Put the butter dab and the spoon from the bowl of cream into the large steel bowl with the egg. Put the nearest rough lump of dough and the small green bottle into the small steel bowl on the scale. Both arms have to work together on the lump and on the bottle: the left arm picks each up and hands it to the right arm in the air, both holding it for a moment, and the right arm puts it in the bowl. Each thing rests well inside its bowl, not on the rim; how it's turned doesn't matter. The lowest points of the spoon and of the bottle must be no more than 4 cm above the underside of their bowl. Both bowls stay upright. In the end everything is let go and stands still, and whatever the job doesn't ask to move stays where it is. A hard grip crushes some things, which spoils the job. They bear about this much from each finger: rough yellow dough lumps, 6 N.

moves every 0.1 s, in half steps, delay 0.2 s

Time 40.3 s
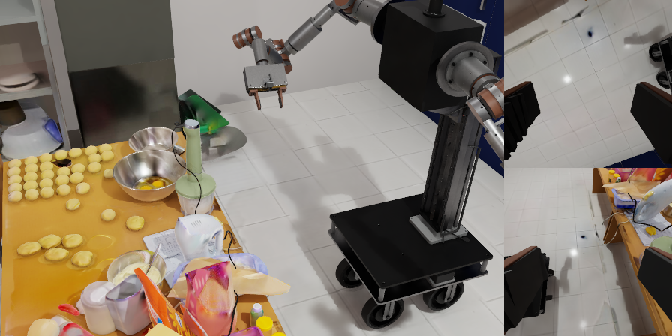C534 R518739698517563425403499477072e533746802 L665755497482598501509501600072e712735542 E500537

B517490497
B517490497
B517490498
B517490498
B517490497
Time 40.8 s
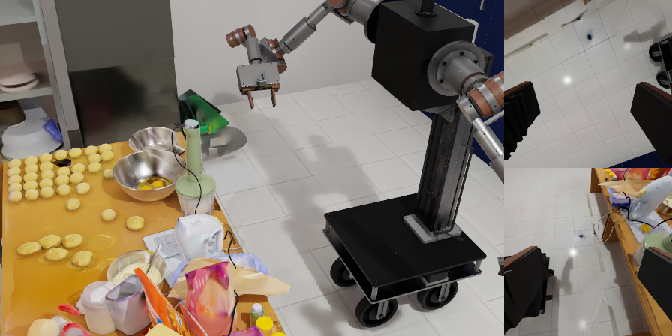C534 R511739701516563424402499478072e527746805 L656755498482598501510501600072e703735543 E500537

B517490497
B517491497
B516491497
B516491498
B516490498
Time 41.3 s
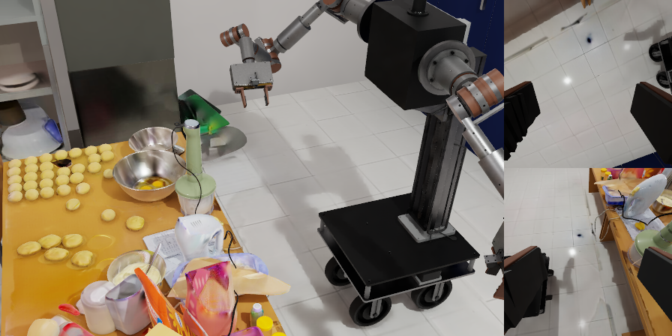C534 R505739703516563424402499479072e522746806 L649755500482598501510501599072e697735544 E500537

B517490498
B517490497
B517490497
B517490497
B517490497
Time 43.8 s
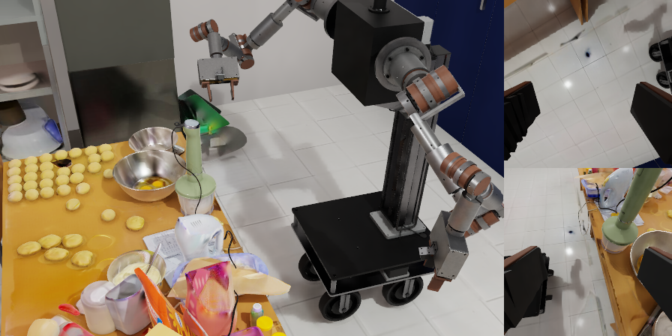C534 R474739714514563424402499482072e494746817 L611755506482598502513501599072e660735549 E500537

B517490497
B517490497
B517490497
B517490497
B517490498
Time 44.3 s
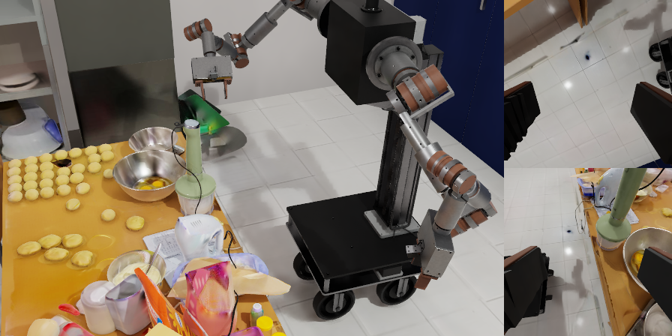C534 R467739716513563424402499482072e488746819 L604755508482598502514501599072e653735550 E500537

B517491498
B517491498
B517491497
B517490497
B517490497
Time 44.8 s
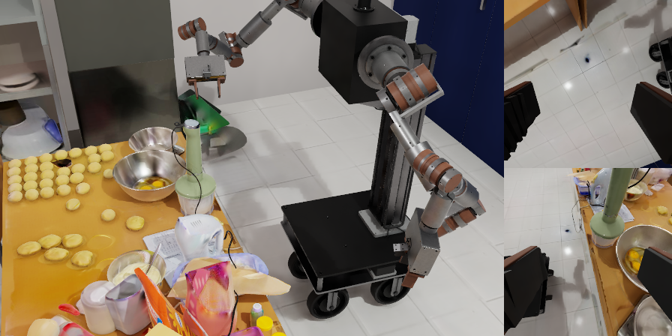C534 R461739719513563424401499483072e482746821 L596755509482598502515501599072e646735552 E500537

B517490497
B517490497
B517490498
B517490498
B517490497
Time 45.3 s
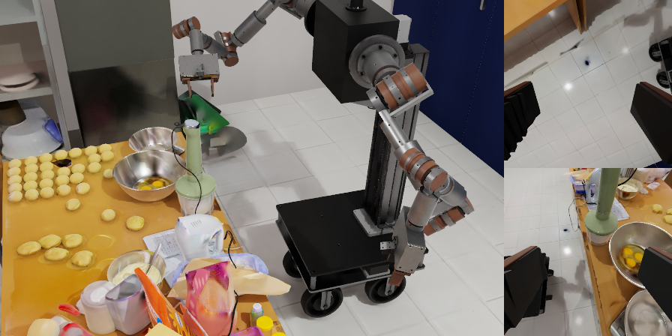C534 R455739721512563424401499484072e477746824 L589755511482598502515501599072e638735553 E500537

B517490497
B517491497
B517491497
B517491498
B517490498
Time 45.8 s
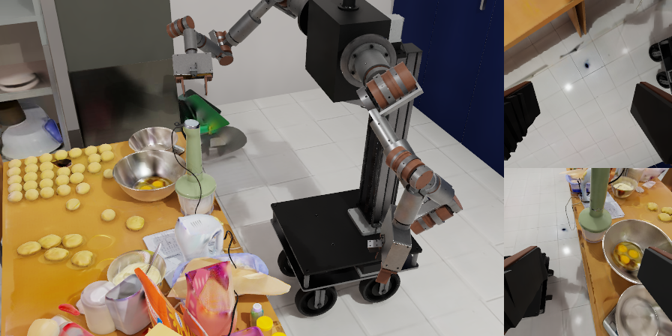C534 R449739724512563424401499484072e471746826 L581755513482598502516501599072e631735554 E500537

B517490498
B517490497
B517490497
B517490497
B516490497
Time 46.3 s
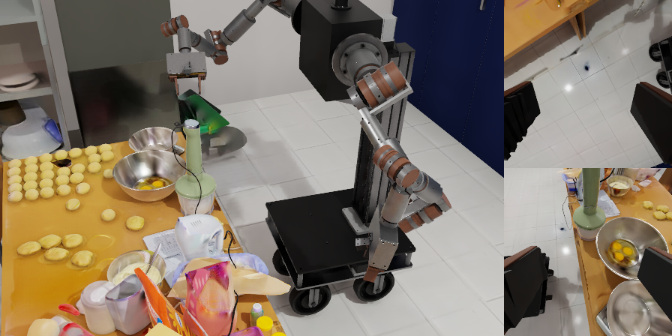C534 R443739726511563423401499485072e466746828 L574755514482598502516501599072e624735556 E500537

B517490497
B517491498
B517491498
B517491498
B517490497
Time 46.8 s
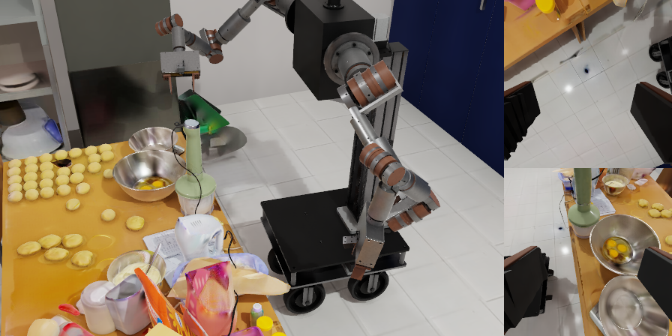C534 R437739729511563423401499485072e460746831 L567755516482598502517501599072e617735557 E500537

B517490497
B517490497
B517490497
B517490498
B517490497
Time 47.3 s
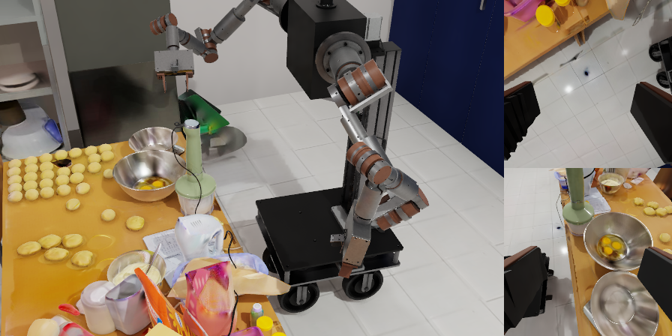C534 R431739731510563423401499486072e456746833 L560755517482598503518501598072e610735558 E500537

B517490497
B517491497
B517491497
B517491498
B517490498
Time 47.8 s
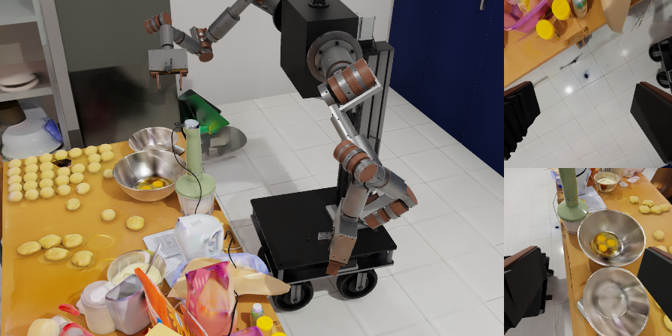C534 R425739734510563423401499487072e450746835 L552755519482598503518501598072e603735560 E500537

B517490498
B517490497
B517490497
B517490497
B517490497
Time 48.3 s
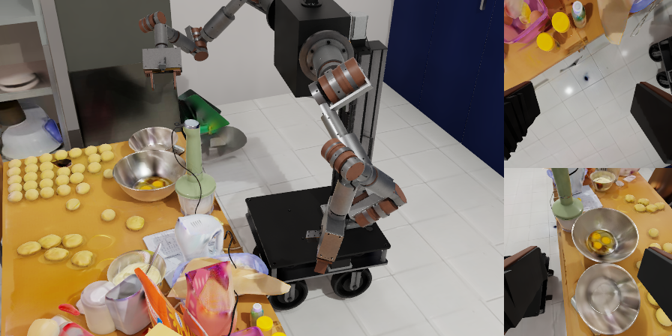C534 R418739736509563423401499487072e444746838 L544755521482598503519501598072e596735561 E500537

B517491497
B517491498
B517491498
B517490497
B517490497
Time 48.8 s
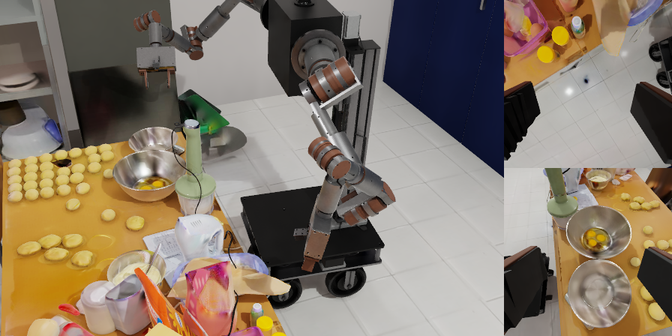C534 R412739739509563423401499488072e439746840 L537755523482598503519501598072e588735563 E500537

B517490497
B517490497
B517490497
B517490497
B517491498
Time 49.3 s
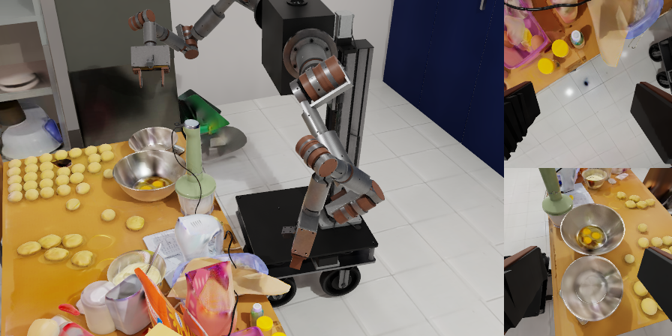C534 R406739742508563423401499488072e433746843 L529755525482598503520501598072e581735565 E500537

B517491498
B517491498
B517490497
B517490497
B517490497
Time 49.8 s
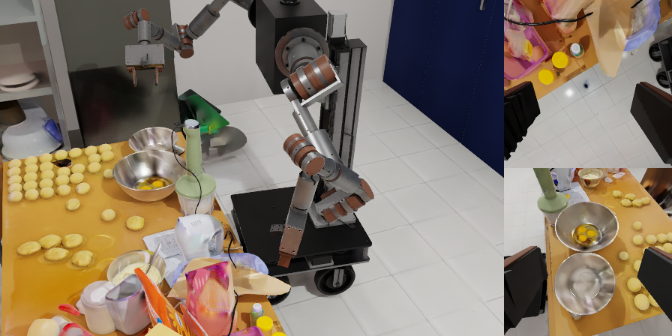C534 R400739744508563423401499489072e428746845 L522755527482598503521501598072e574735566 E500537

B517490497
B512493498
B508495499
hold
hold
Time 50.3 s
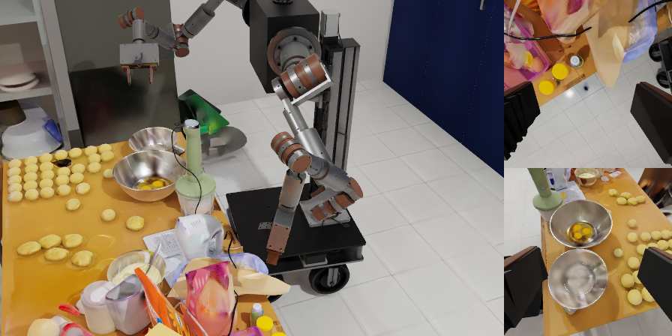C534 R395739747507563423401499490072e423746848 L515755529482598503521501598072e568735568 E500537

hold
hold
E590583
E590583
E543536
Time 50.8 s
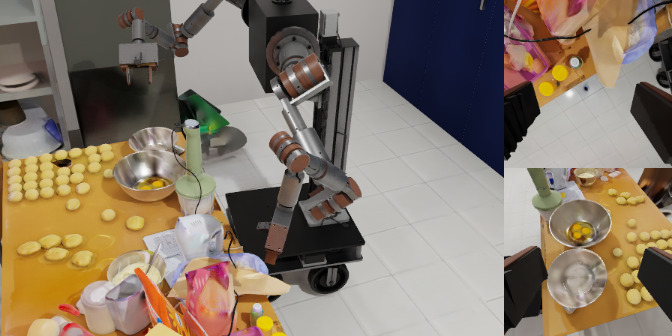C534 R394739747507563423401499490072e422746848 L515755529482598503521501598072e567735568 E502539

E508506
hold
hold
L495508497500506500500e503496499
L480526491500518500500e511488497
L468552484500530500500e518478492
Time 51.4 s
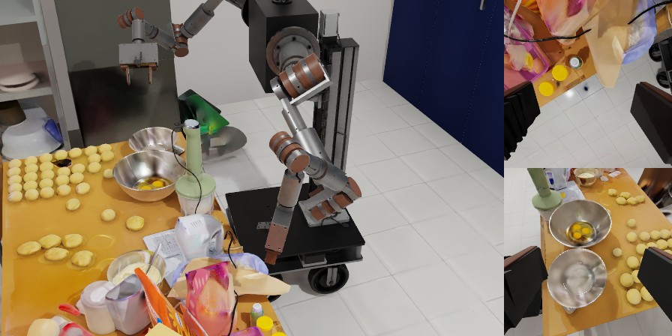C534 R394739747507563423401499490072e422746848 L514755529482598503522501597072e567734568 E518554

L467578481503538499500e524470491
L474596481503540499500e525464489
L488606481501538498500e525464489
L504602486500534496500e520466489
L515584490499524495500e514474492
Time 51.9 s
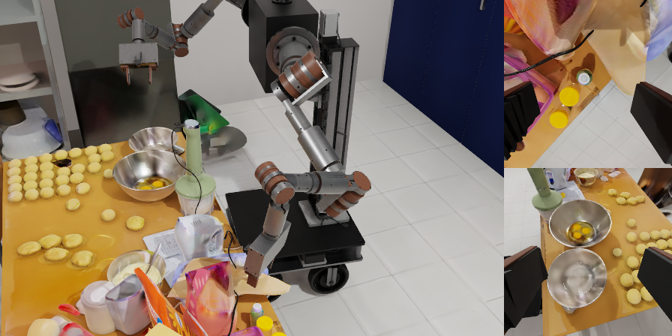C534 R394739747507563423401499490072e422746848 L505774524482598509553502585072e572728566 E518554

L515552495499514497500e509484496
L508518498e504494498
L503504499
hold
hold
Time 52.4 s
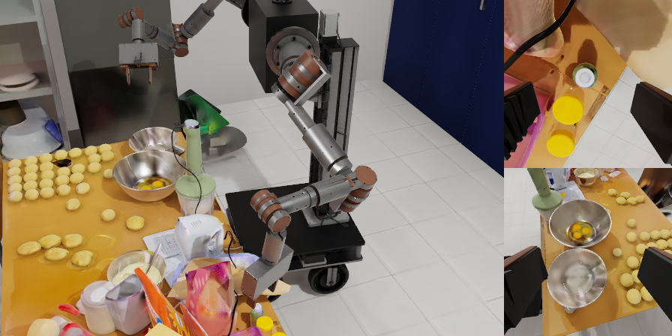C534 R394739747507563423401499490072e422746848 L507789522486598511566501575072e575723565 E518554

hold
L499510502500500500495
L496520502500500500495
L495522501501500498493
L495522501500500500493
L496524502500500500493
L495524504500500500493
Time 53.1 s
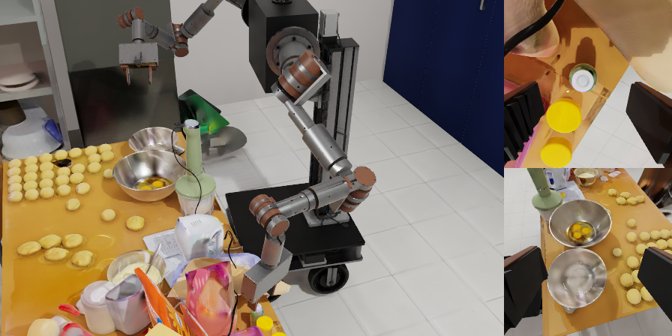C534 R394739747507563423401499490072e422746848 L507793522486598511566501575064e575723565 E518554

L495522504500500500493
L498522503500500500493
L498524503500500500493
L498524503500500500493
L499512502500500500493
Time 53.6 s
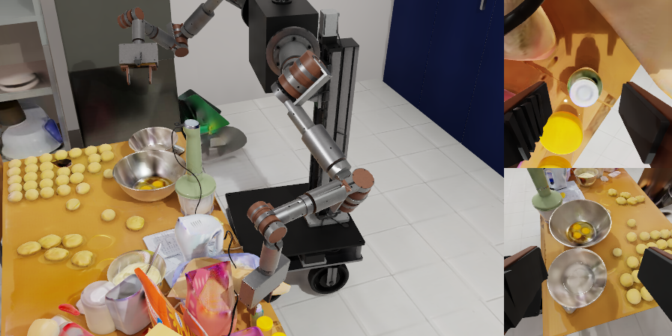C534 R394739747507563423401499490072e422746848 L505799523486598511566501575053e574725565 E518554

L499502502500500500493
L500500500500500500493
L500500500500500500493
L500502500500500500493
L500500500500500500493
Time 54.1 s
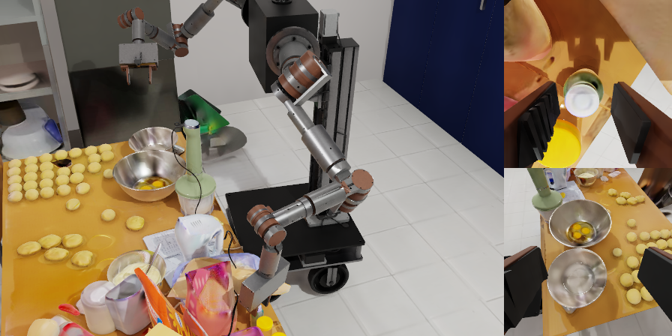C534 R394739747507563423401499490072e422746848 L505802523486598511566501575039e574726566 E518554

L498500499500500500493
L500500500500500500493
L500500500500500500493
L500500500500500500493
L500500500500500500493
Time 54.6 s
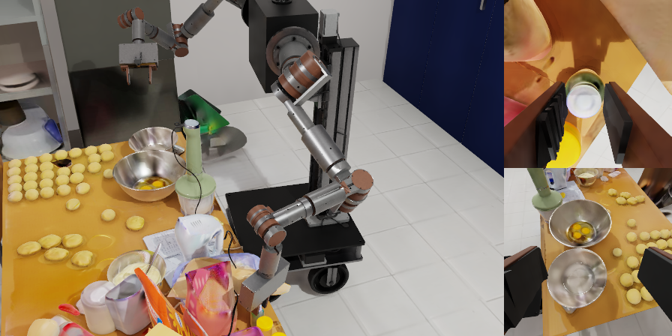C534 R394739747507563423401499490072e422746848 L505802523486598511566501575026e573726566 E518554

L500500500500500500493
L500500500500500500495
L500500500500500500495
L500490500500500500507
L500478500
